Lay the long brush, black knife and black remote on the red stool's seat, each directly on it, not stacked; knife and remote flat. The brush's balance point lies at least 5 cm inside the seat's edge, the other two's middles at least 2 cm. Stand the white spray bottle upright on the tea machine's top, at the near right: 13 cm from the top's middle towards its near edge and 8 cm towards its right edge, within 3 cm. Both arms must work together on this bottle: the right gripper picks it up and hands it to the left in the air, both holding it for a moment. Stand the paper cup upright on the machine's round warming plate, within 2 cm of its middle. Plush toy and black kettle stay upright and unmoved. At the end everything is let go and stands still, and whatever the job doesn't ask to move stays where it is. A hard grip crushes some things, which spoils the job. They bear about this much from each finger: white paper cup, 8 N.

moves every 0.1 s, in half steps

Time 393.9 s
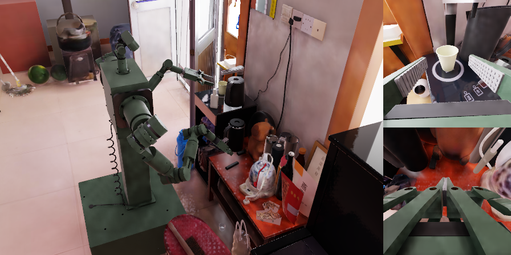C534 R554816653553576538558500419000e482767552 L534763785594534501501500400084e412767730

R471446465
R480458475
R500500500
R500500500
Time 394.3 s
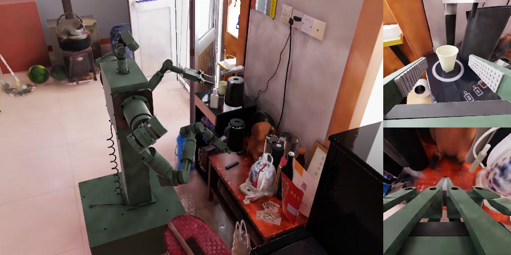C534 R550809647553576538558500419000e481768549 L534763785594534501501500400084e412767730

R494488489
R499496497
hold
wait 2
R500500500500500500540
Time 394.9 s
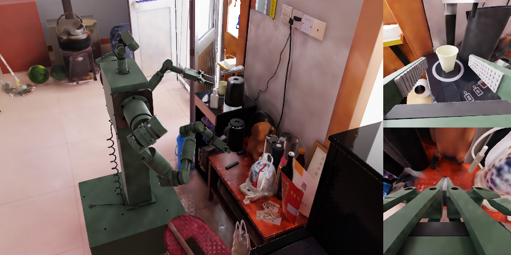C534 R550808647553576538558500419003e481768549 L534763785594534501501500400084e412767730

R500500500500500500540
R500500500500500500538
R500500500500500500518
R500500500500500500505
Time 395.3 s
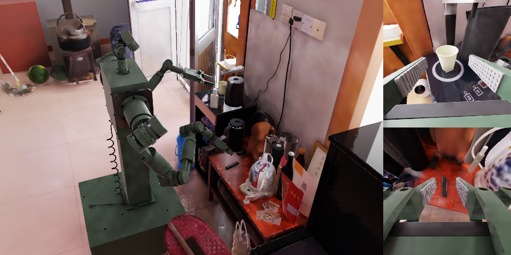C534 R550808647553576538558500419044e482768549 L534763785594534501501500400084e412767730

hold
hold
R501510513e507496503
R503536540500494500500e525486508
R512566557500492500500e539476509
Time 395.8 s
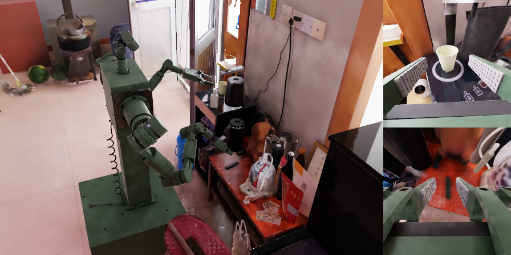C534 R550814653552576540560501420044e485766550 L534763785594534501501500400084e412767730

R528586548498494499500e549468511
R543588528e549466511
R552572504498502499500e542470508
R541542495e526480506
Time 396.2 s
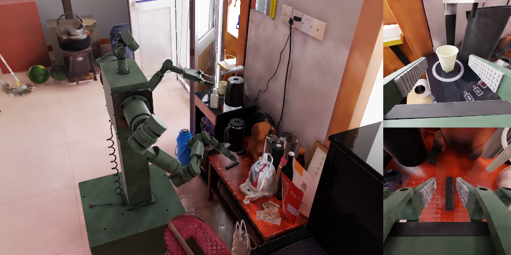C534 R558830658551576540561500421044e494760552 L534763785594534501501500400084e412767730

R517514496e508494501
hold
hold
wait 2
R499510497
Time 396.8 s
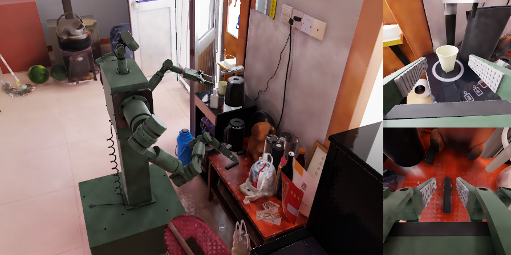C534 R560832658551576540561500421044e495759552 L534763785594534501501500400084e412767730

R496520494
R495524491
R494524493500502500500
R494524493
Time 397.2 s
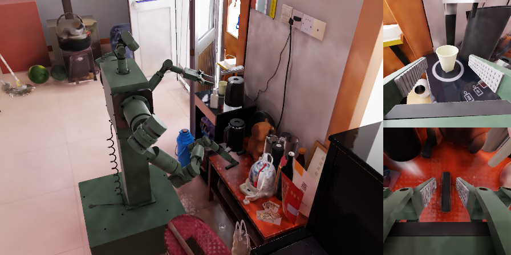C534 R559837656552576539561500420044e493761551 L534763785594534501501500400084e412767730

R492524493
R495516496500500500460
R499506497500500500460
R500500500500500500470
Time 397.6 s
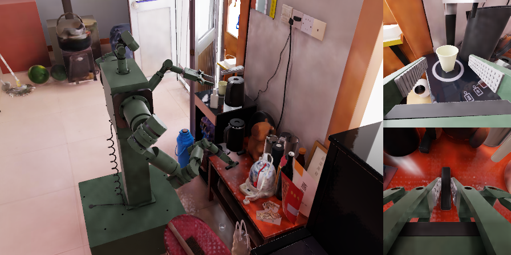C534 R558840656552576539561500420021e492762551 L534763785594534501501500400084e412767730

R500500500500500500481
R500500500500500500481
R500500500500500500481
R489484491
R475468481
R473450472
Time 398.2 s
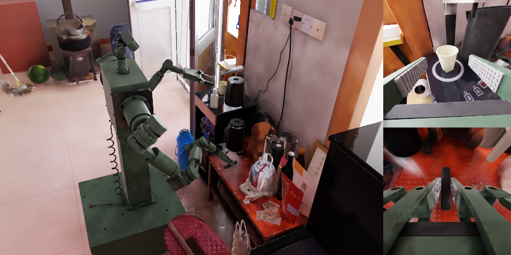C534 R555834653552576539561500420021e492762547 L534763785594534501501500400084e412767730

R472436463
R470430462
R473432461
R480446470
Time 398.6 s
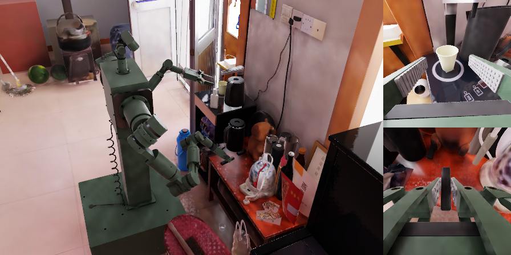C534 R549820644552576539561500420021e493763538 L534763785594534501501500400084e412767730

R483460478
R491480490
R498496499
hold
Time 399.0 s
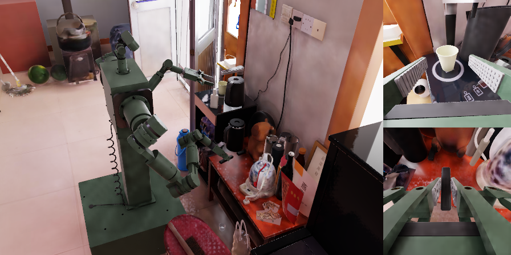C534 R547816642552576539561500420021e492763536 L534763785594534501501500400084e412767730

hold
R498504495500504500490e494504500
R492514477503514503490e476516497
R484526455505528509490e450530490
R475538429506540511490e427538488
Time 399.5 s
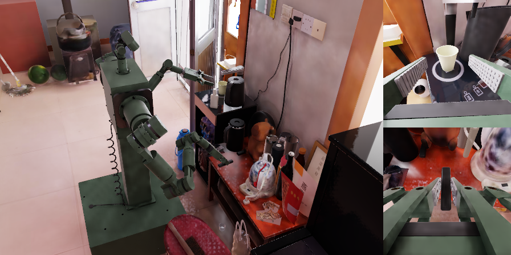C534 R545820634555577532546504411021e484768534 L534763785594534501501500400084e412767730

R466548404508550512490e407542480
R455556376507562514490e389540476
R442560349506570513490e375532473
R429558324501574509490e366522469
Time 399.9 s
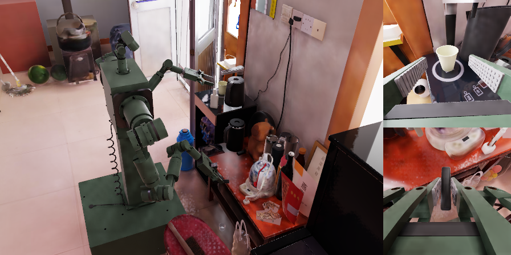C534 R537830609558580511504511401021e463775530 L534763785594534501501500400084e412767730

R417552306497576507490e363508470
R404540299492574503490e367496472
R397524303487568501490e377484474
R396508320486560498490e391476477
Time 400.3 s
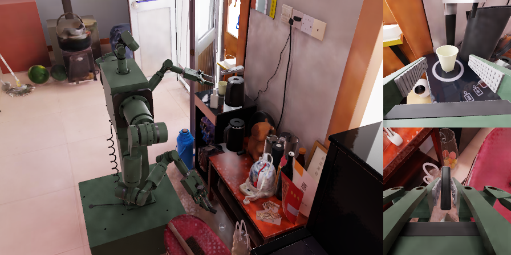C534 R514838560551580469444504417021e433774523 L534763785594534501501500400084e412767730

R406498348486550497490e411474481
R425494387488536497490e434478486
R455492436492520499490e464486494
R483498478496506500490e487496499
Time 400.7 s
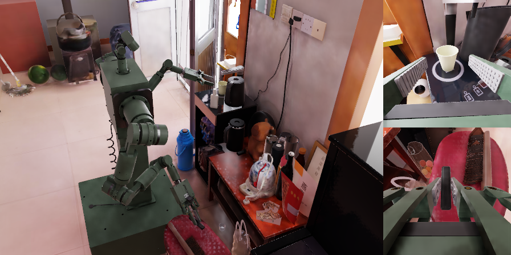C534 R501837539544576452426500432021e420770521 L534763785594534501501500400084e412767730

hold
hold
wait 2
R502510501
R502518501
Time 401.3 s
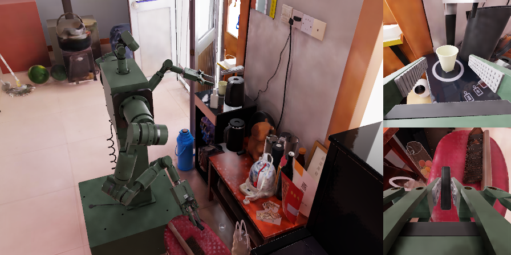C534 R500838539543576451426499433021e420770521 L534763785594534501501500400084e412767730

R500520500
R498520499
R500512500
R500510500
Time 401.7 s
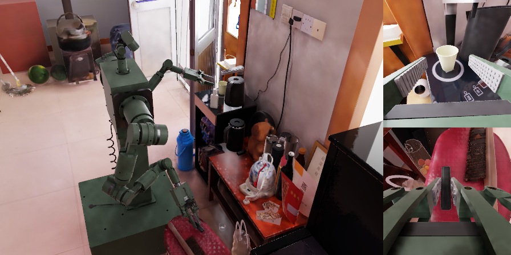C534 R500842539543576451426499433021e420770521 L534763785594534501501500400084e412767730

R500514500
R501514498
R501510498
R500508500
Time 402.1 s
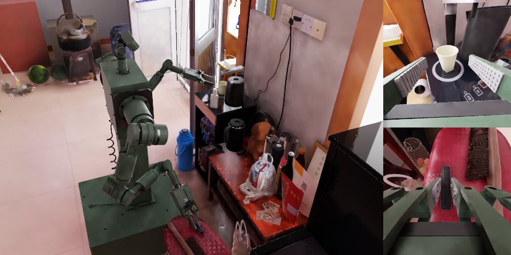C534 R500845539543576451426499433021e420770521 L534763785594534501501500400084e412767730

R500504500500500500529
R500500500500500500529
R500500500500500500525
R500500500500500500508
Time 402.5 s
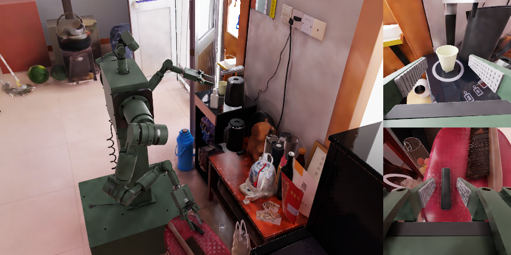C534 R500845539543576451426499433047e420770521 L534763785594534501501500400084e412767730

R500488500
R500476500
R500474500500500500489
R500474500500500500489
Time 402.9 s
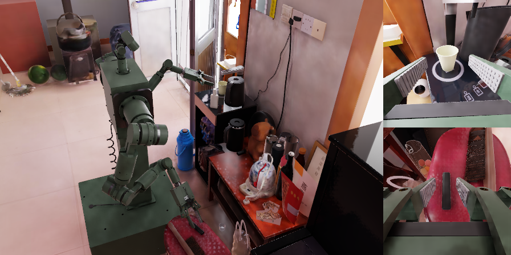C534 R501840539544576451426499433039e420770521 L534763785594534501501500400084e412767730

R499486502500500500493
hold
hold
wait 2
R508502512503496499500e504502500
